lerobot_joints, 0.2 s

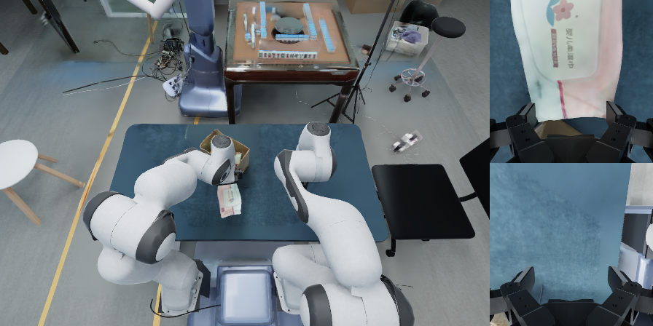R joints 1 -41 -1 -153 0 112 44, 327 -251 304, 0 1 -100, -100 -1 0, 85. L joints -23 -8 -5 -148 -1 140 101, 383 49 166, 0 0 -100, -13 99 0, 75. Camera -149 -33 1235, 51 0 -86, -1 -100 0
{"right_j1.pos": 0.7, "right_j2.pos": -41.1, "right_j3.pos": -1.1, "right_j4.pos": -153.3, "right_j5.pos": -0.3, "right_j6.pos": 111.9, "right_j7.pos": 44.4, "right_grip.pos": 100, "left_j1.pos": -22.6, "left_j2.pos": -8.5, "left_j3.pos": -5.4, "left_j4.pos": -148.3, "left_j5.pos": -1.0, "left_j6.pos": 139.6, "left_j7.pos": 100.6, "left_grip.pos": 88}

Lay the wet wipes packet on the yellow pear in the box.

{"right_j1.pos": 0.7, "right_j2.pos": -41.1, "right_j3.pos": -1.1, "right_j4.pos": -153.3, "right_j5.pos": -0.3, "right_j6.pos": 111.9, "right_j7.pos": 44.4, "right_grip.pos": 100, "left_j1.pos": -22.8, "left_j2.pos": -13.6, "left_j3.pos": -5.0, "left_j4.pos": -145.5, "left_j5.pos": -1.5, "left_j6.pos": 131.7, "left_j7.pos": 104.4, "left_grip.pos": 88}
